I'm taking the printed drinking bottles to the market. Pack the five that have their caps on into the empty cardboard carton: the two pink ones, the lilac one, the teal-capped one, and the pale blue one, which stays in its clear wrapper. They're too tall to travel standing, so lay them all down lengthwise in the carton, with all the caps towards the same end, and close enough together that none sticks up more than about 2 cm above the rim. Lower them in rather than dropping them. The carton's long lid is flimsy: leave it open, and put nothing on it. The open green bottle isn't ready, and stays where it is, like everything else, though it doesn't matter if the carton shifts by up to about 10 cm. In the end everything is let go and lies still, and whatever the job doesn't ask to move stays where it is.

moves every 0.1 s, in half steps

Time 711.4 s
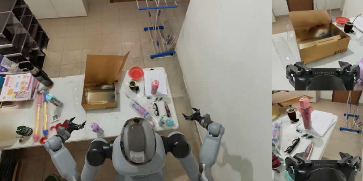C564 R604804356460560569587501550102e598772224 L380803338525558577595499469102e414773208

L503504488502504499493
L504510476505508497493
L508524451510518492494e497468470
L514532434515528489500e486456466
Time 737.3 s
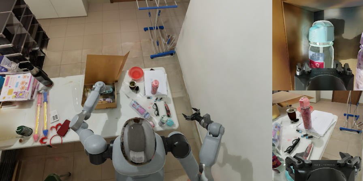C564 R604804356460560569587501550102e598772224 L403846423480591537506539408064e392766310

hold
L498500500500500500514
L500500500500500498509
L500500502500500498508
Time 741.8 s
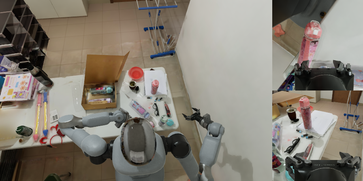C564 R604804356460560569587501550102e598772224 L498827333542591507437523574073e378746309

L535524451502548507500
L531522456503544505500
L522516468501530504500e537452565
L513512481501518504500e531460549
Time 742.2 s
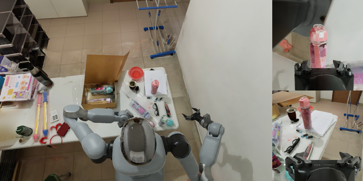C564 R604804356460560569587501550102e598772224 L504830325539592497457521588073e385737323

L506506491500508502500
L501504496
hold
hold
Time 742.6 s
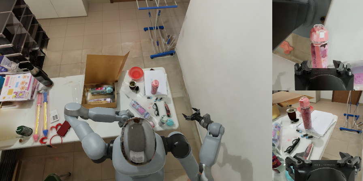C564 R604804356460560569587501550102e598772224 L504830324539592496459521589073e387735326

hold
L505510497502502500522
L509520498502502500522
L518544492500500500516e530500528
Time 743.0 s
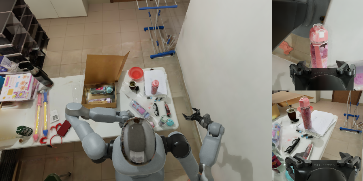C564 R604804356460560569587501550102e598772224 L505832325539592497460520589090e388736327

L525564490e543506535
L523570491
L524568494500498500500
L518550492e537506526
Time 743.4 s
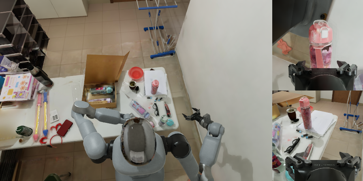C564 R604804356460560569587501550102e598772224 L511846323540592497459521589094e397740332

L510532494e534486529
L501514502
L500506500
hold
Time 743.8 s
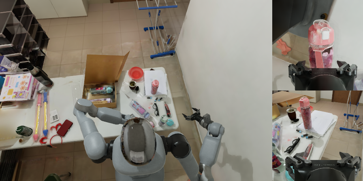C564 R604804356460560569587501550102e598772224 L512849323539592497459520589094e400738336

hold
hold
L502500499500500500460
L500500498500500500460
L500500500500500500460
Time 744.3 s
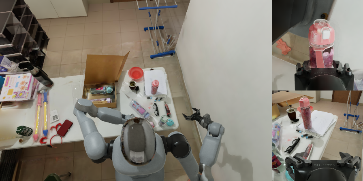C564 R604804356460560569587501550102e598772224 L512849323539592497459520589066e400738336

L500500500500500500460
L500500500500500500460
L500500500500500500460
L500500500500500500460
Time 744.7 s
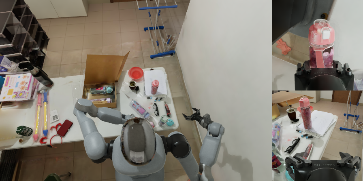C564 R604804356460560569587501550102e598772224 L512849323539592497459520589063e400738336

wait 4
L500492500
L500484500
L497464503502500490490
L494448509502498482490e457452483
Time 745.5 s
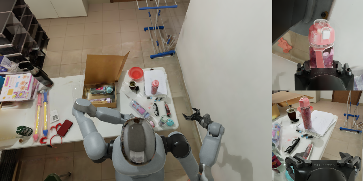C564 R604804356460560569587501550102e598772224 L512844323543590498460522589063e397735334

L484444517502494476490e433448465
L479444519503492472490
L465450526500484473490
L459452533498478475490
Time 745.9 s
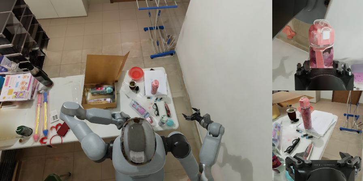C564 R604804356460560569587501550102e598772224 L508833328560580503458529586063e382727323

L445458546496470484490
L436462552492464492490
L434458560488458499490
L428458567486454505490
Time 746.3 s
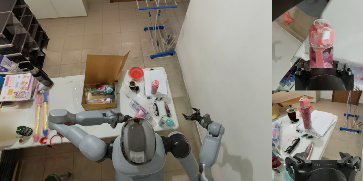C564 R604804356460560569587501550102e598772224 L496827337561578512440536572063e371723310

L427458569487454509490e467484440
L424460566485454509490e472488446
L426458566484454506490
L423460569485454509490
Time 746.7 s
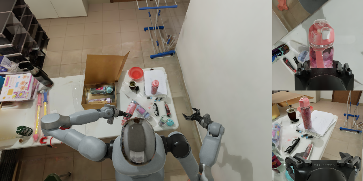C564 R604804356460560569587501550102e598772224 L479819352549585521416539539063e366719300

L422460573487454511490
L421460571485454509490
L420460573485454509490e495492488
L415460576487452511490e499496496
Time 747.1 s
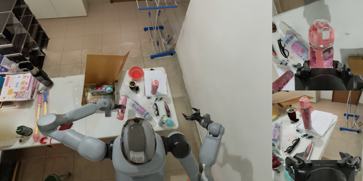C564 R604804356460560569587501550102e598772224 L464812364535591524406534505063e365715298

L420460575487452509490
L420462573485452509490
L422460575485454509490
L422460575487454509490
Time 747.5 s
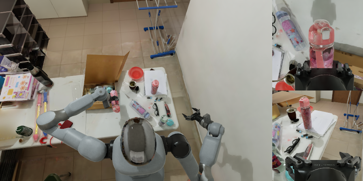C564 R604804356460560569587501550102e598772224 L448805377520595522409527469063e367713302

L424468572489452512490
L426476566489452512490e518500537
L430490557491452510490e518504535
L434504552491452510490
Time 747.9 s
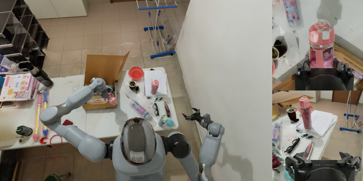C564 R604804356460560569587501550102e598772224 L435801388507598520421518441063e370712308

L439522538493452513490
L440530535497452514490
L442540527496452516490
L444540527496452516490
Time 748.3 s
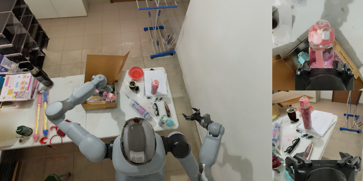C564 R604804356460560569587501550102e598772224 L423806395492598516445509417063e374712315

L444542527496452516490
L440542526498452516490e536496544
L440542526498452516490e540494547
L439536528498452516490
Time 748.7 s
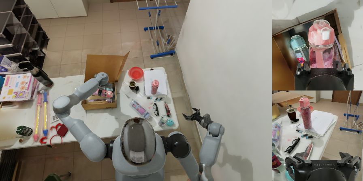C564 R604804356460560569587501550102e598772224 L412815400477597509475503403063e382712324

L444534527499454514490
L448536520497456514490
L461526515498470510490
L475516510499482506490e529492524
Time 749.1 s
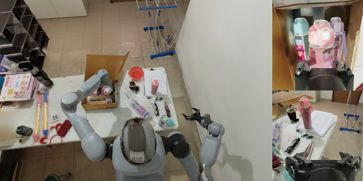C564 R604804356460560569587501550102e598772224 L403821405467594499504500400063e390716332

L487508503499490504490e517486515
L491500504
hold
hold
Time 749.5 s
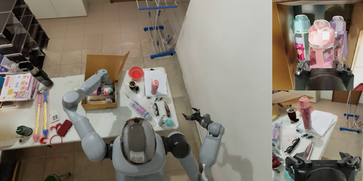C564 R604804356460560569587501550102e598772224 L402822405466594498507500400063e392715334

hold
L500512502
L500526502
L500560500
L500582500
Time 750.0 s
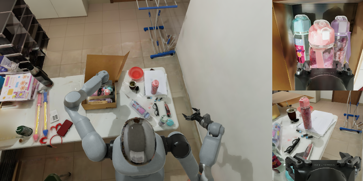C564 R604804356460560569587501550102e598772224 L401827406465594499507501400063e393717335

L502586499e521540514
L500574500e522534512
L496554501
L497546497
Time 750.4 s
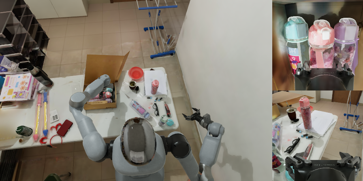C564 R604804356460560569587501550102e598772224 L401843406465594498507501400063e397725337

L500530500
L502520499
L502508500
L504506501
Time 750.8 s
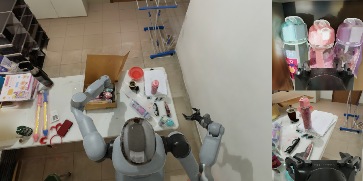C564 R604804356460560569587501550102e598772224 L401846406465594498508500400063e399727337

L504506501
L502506500
L502504500
L502504499
L502504499
L502504500
L503506497500502498514
L504506493500502498509
L503508488499502498508
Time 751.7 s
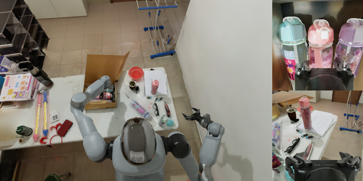C564 R604804356460560569587501550102e598772224 L401846406465594498507500400070e398727337

L501506488
L500506490
L498506491
L495504495
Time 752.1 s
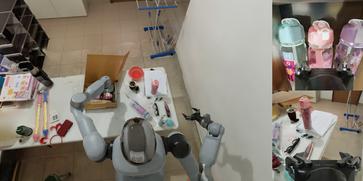C564 R604804356460560569587501550102e598772224 L402846405466594498506500400071e398727337

L495504495
L497502495
L497502495
L497502495
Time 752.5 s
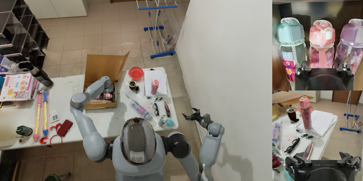C564 R604804356460560569587501550102e598772224 L402846405466594498506500400071e398728337

L499502496
L499502496
hold
hold
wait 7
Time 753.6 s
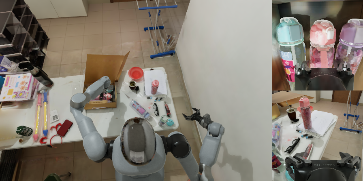C564 R604804356460560569587501550102e598772224 L402847404466594498506500400071e397728336

L502492500
L506484501
L507454504
L505430505
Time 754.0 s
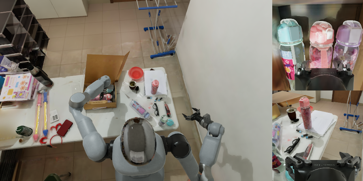C564 R604804356460560569587501550102e598772224 L403842403467594497507499400071e396725336

L508412508504498499500
L515412506505498495500
L533418506508498485500
L550424506510498478500
